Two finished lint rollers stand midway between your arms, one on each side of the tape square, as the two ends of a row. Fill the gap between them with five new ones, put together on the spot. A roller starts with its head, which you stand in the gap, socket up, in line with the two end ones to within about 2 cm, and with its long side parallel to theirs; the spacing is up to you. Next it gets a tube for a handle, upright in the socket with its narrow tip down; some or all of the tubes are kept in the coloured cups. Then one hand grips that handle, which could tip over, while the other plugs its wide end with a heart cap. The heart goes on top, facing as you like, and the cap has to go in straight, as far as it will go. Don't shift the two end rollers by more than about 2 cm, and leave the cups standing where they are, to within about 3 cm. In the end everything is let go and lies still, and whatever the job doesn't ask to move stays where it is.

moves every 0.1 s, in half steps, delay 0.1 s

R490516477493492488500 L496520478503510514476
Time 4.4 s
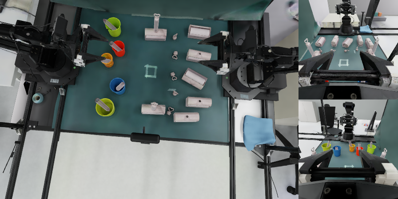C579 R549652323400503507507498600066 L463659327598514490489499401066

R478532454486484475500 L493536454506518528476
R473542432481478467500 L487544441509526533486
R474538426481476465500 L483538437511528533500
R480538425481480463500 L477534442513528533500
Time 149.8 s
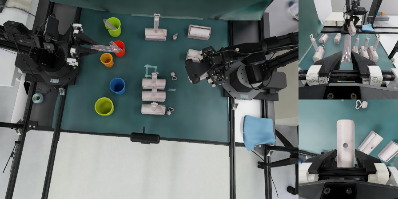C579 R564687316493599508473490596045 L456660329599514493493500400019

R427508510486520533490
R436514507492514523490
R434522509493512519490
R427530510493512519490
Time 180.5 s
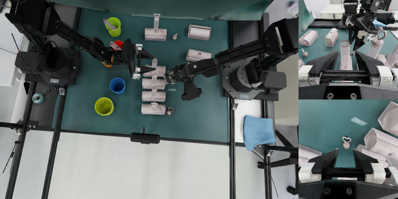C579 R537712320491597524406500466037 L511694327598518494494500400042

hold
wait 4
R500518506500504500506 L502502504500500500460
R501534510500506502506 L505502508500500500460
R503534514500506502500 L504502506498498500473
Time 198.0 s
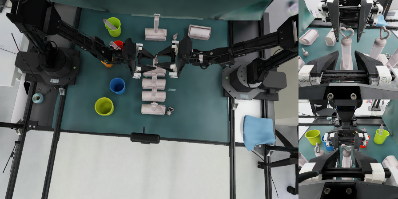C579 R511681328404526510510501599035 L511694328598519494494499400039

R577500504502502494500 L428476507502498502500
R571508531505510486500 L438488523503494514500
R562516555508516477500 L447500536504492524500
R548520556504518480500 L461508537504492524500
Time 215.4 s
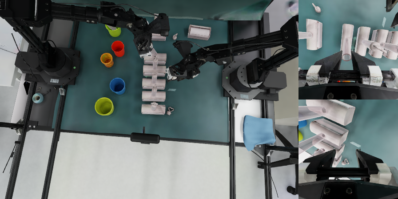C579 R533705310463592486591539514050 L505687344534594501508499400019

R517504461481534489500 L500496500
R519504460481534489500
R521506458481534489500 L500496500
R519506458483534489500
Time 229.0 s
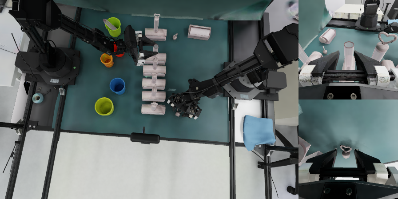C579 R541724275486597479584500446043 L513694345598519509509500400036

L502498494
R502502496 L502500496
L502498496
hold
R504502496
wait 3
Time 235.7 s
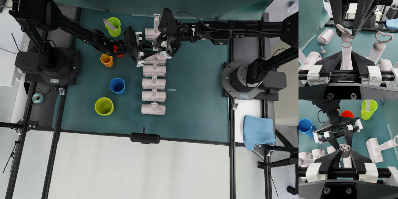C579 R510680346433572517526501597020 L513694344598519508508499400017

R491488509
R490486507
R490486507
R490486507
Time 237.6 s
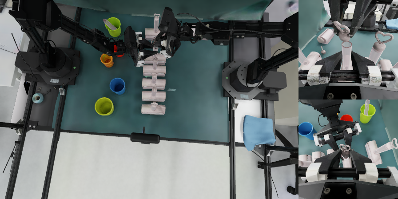C579 R510679346430569519526501597020 L513694344598519508508499400017

R505526492
R507528491
R505526492
R503522492
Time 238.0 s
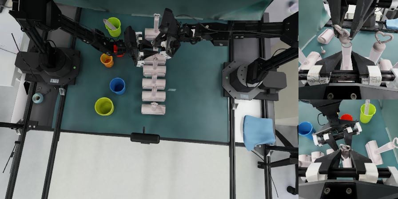C579 R509680346430569519526501597020 L513694344598519508508499400017

R503520492
R503518492
R501516492
R501514492
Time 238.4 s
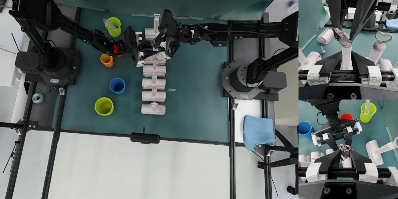C579 R509681346430569519526501597020 L513694344598519508508499400017

R504514494
R504512494
R504512496
R504512496
R504512496
R504510496
R502504498
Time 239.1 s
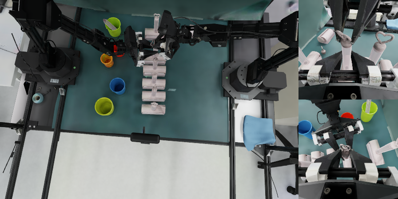C579 R509682346431570518526501597020 L513694344598519508509499400017

R502504498
R502504498
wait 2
R502502498503498510490
R502502498506498520490
R502500498506500526490
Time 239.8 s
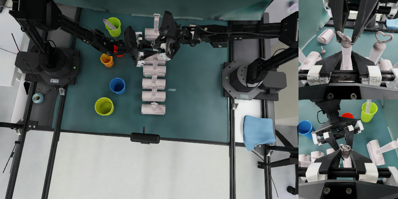C579 R509682346427566519525501597020 L513694344598519508508499400017

R502502500506500526490
R502502498506498526490
R502502498506500528490
R504500496508500531490
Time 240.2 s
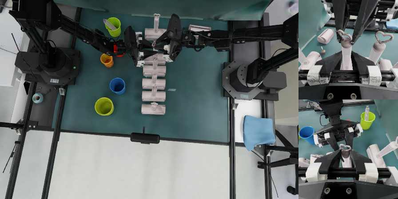C579 R510682345417552520524501597020 L513694344598519508508499400017

R504500500507504536490
R504500498507502538490
R504500498509500537490
R502500500506500524490
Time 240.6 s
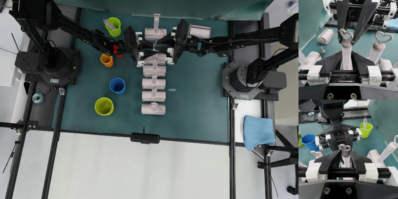C579 R510683345408531523525501597020 L513694344598519508508499400017

R502498500503500512490
hold
hold
hold
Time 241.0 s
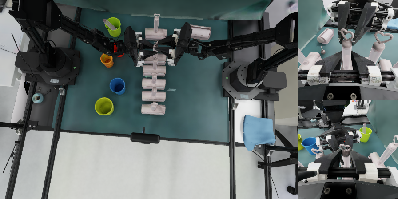C579 R511683345407527523525501597020 L513694344598519508508499400017

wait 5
R500498500500500500516
R500498500500500500516
R500498500500500500514
hold
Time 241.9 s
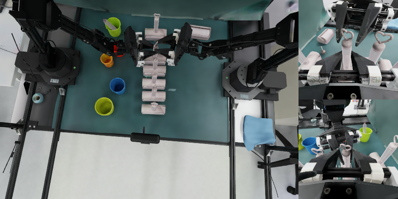C579 R511683345407527523524501597035 L513694344598519508508499400017

R498496502
hold
hold
hold
R500496500
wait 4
L500500500500500500524
L500500500500500500524
L500500500500500500519
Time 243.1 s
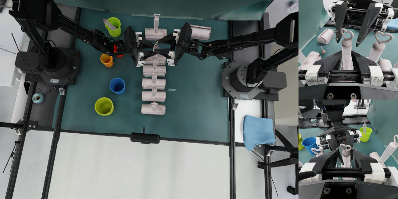C579 R511683345407527523524502597035 L513694344598519508508499400037

hold
hold
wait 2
R526496498 L472492500
R554494496500502498500 L442484500498498502500
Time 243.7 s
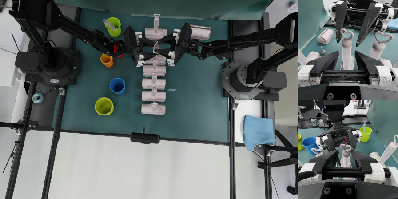C579 R512682344406527523524501597035 L513694344598519508508499400040

R572496495 L424474502
R568512523505508488500 L423476518488490505500
R560530552508516477500 L428488536481482509500
R546532557506516477500 L445498538481482509500
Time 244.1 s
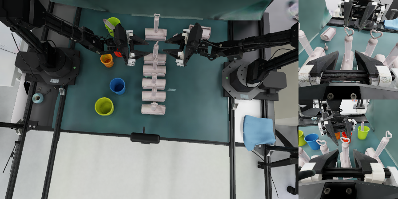C579 R522682346409530527527496596035 L501689346597521511512494401040

R543536559504516476500 L447502538481482509500
R545540563506516473500 L447504538477482510500
R545540563506516473500 L449504536479482510500
R549540562502516474500 L448508534477480510500
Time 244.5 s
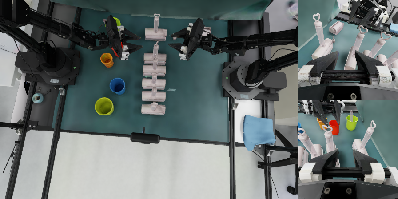C579 R529687356416541536534487593035 L493688352594527518524482404040

R555542562502516470500 L446512532475480512500
R555536560502514472500 L450512530477480510500
R558536556498514472500 L460516533477480510500
R562534553498512470500 L470518532475480510500
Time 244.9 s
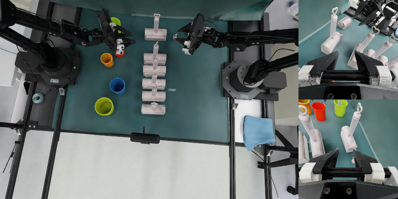C579 R538693365427553543538479590035 L486688357591534525535470411040

R562532551498512470500 L476520532477482510500
R564528545494510472500 L482516531477482508500
R567528543492510473500 L488512533476480506500
R569528541492508473500 L490510533478480506500
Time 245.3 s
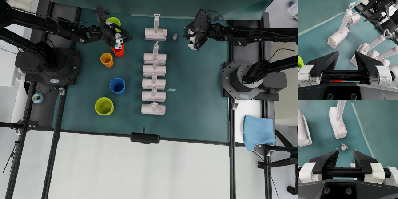C579 R550698373440566545538474589035 L482691362585543529547459422040

R573526535488504473500 L492506533478480504500
R576526526484504475500 L490506533476480504500
R576522522480506479500 L490506533476480504500
R577520512479502482500 L488504531476480504500
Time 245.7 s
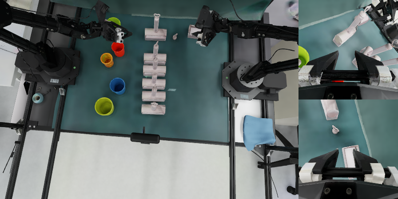C579 R563703377453578541533473590035 L481692367581549533557450435040

R581518504475498482500 L488504531476480504500
R576514500475498484500 L488504527478482504500
R569514505471490492500 L486504531476478504500
R565516507466484497500 L482506533472474504500
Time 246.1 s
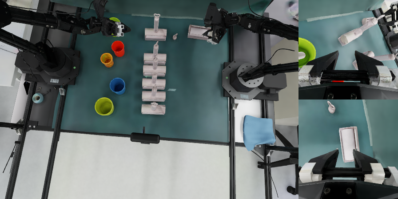C579 R576706377460587527525482595035 L478693372575556534565442451040

R556514524467482511500 L479506536468470504500
R543512535467482521500 L479504534466470503500
R522508524477490518500 L478500532466470501500
R507504512487500511500 L476502532466468501500
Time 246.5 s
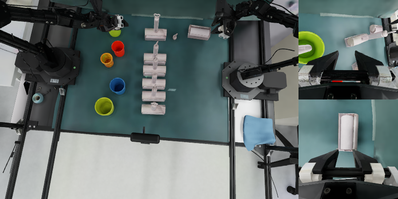C579 R585707382453588508514498599035 L475694377567565536573436477040

R498504500492500505500 L476500530466468501500
R498504498494502502500 L474500528466468501500
L474498526468470500500
L474496524468468500500
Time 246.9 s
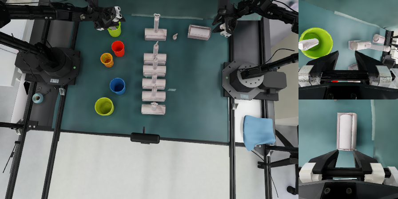C579 R584707382451587507514499599035 L470694382560572534575434506040

L474496522468468500500
L473494520470470500500
L473492518470468500500
L473492516468468500500
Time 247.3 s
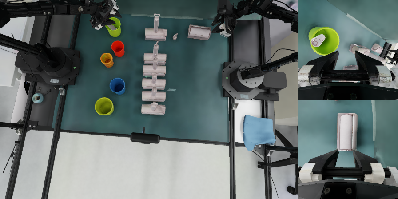C579 R584708382451587506514501599035 L466693385554579530571438534040

L473490514468468500500
L471490514468468500500
L471488510468468498500
L471486510470468498500
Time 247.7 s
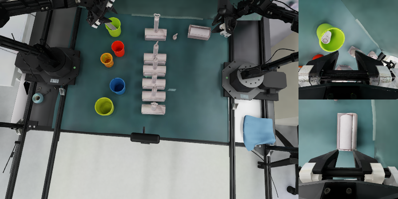C579 R584708382451587506514501599035 L461691387549584525561447559040

L471486508468466498500
L472484506468466498500
L472484504468468498500
L470486500468468500500
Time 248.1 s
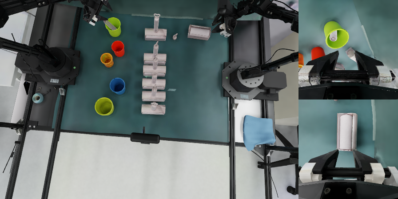C579 R584708382451587506514501599035 L456689388545588518546460579040

L470498496468468498500
L471508492468468498500
L481508493478478500500
L481512489478482500500
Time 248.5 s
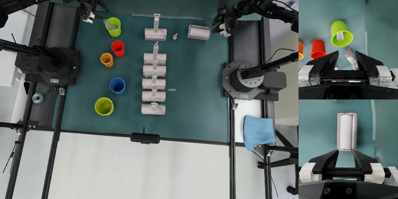C579 R584708382451587506514501599035 L452688388543590511530474592040

L481516487478482500500
L479516488478480500500
L483518487482486501500
L485516487482486499500
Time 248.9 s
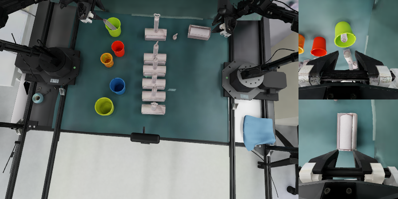C579 R584708382451587506514501599035 L450689387544590507521482596040

L485516487480484500500
L481516485478482500500
L483516485478484500500
L487514489484490501500
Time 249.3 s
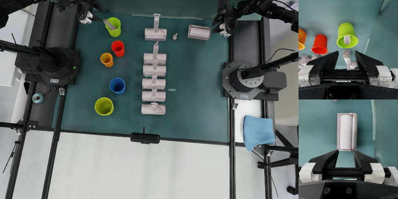C579 R584708382451587506514501599035 L448690386544590503512491599040

L491514491490494501500
L495512490492496503500
L495512492492498503500
L495510492494498502500
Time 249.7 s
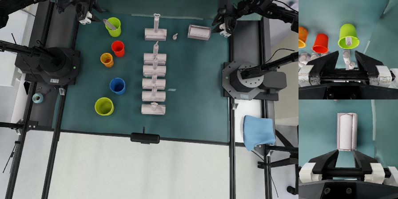C579 R584708382451587506514501599035 L447691386545590502509493599040

L495510492
L496510494
L498506496
L498504498
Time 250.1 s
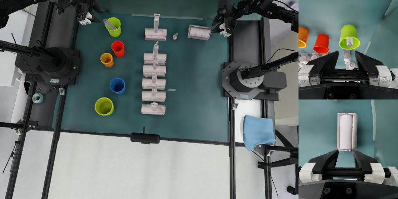C579 R584708382451587506514501599035 L447691385544590501509495599040

hold
hold
hold
hold
R500500500500498500530
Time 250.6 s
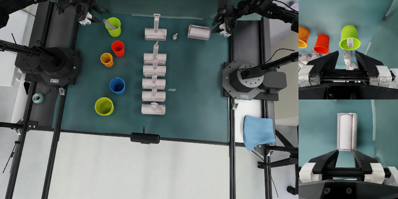C579 R584708382451587506514501599035 L447692385544590500509495599040

R500498502500500500530
R502500500500500500518
hold
hold
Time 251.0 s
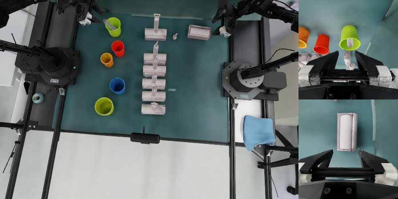C579 R584708382451587506514501599065 L447692385544590500509495599040

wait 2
R490514497500502500500 L506520506498502498500
R477528494500504500500 L511540509
R475536490 L517550509
R477536488 L521546506
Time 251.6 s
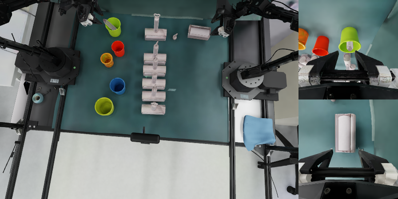C579 R582710382451587508517501599065 L448697386544590499508497600040

R485528489 L518536501
R487528491 L516522503
R485528493 L514514505
R487522493 L510508503
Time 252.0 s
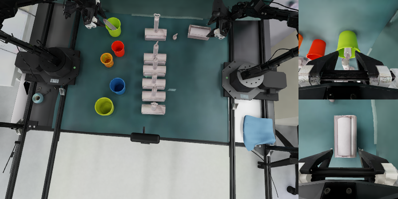C579 R580714383451586508517501598065 L450703387544590499508498600040

R489520493 L510500503
R492520495 L508496501
R490520497 L508494501
R492514495 L508494501
